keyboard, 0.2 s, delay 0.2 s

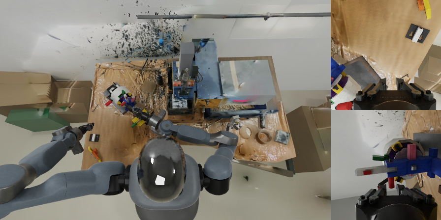R -256 1075 437, -85 12 51, 5 99 -15, 22. L -462 1086 327, 4 84 54, -95 19 -23, 21. Camera 1283, -1 93 36, 100 1 0

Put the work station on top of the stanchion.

R> x1 L> a1 f3 s5 k1 q1
